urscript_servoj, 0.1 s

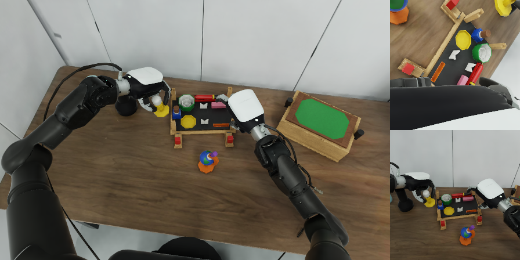R joints -31 -24 34 -6 -55 9 14, 509 -45 121, 20 50 -84, 62 60 51, 75, tips -61 103 171, -57 199 166, -39 119 98, -57 126 97, -77 128 95. L joints -50 47 -40 3 18 2 -40, 500 165 134, -32 -35 -88, 72 -70 2, 26, tips 56 131 170, 52 177 163, 41 124 102, 57 127 101, 77 129 98. Camera 37 -9 846, 48 6 -88, 13 -99 0
servoj([-0.5470, -0.4148, 0.5942, -0.1028, -0.9592, 0.1644, 0.2391]) # right
rq_move(52) # right
set_thumb([-0.061, 0.103, 0.171]) # right
set_index([-0.057, 0.199, 0.166]) # right
set_middle([-0.039, 0.119, 0.098]) # right
set_ring([-0.057, 0.126, 0.097]) # right
set_little([-0.077, 0.128, 0.095]) # right
servoj([-0.8782, 0.8217, -0.7013, 0.0608, 0.3076, 0.0263, -0.7035]) # left
rq_move(186) # left
set_thumb([0.056, 0.131, 0.170]) # left
set_index([0.052, 0.177, 0.163]) # left
set_middle([0.041, 0.124, 0.102]) # left
set_ring([0.057, 0.127, 0.101]) # left
set_little([0.077, 0.129, 0.098]) # left

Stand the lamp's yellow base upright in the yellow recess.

servoj([-0.4348, -0.4441, 0.5309, -0.2277, -1.0493, 0.1561, 0.2432]) # right
rq_move(36) # right
set_index([-0.057, 0.198, 0.166]) # right
servoj([-0.9915, 0.6403, -0.7808, 0.1469, 0.3700, 0.1553, -0.7655]) # left
rq_move(255) # left
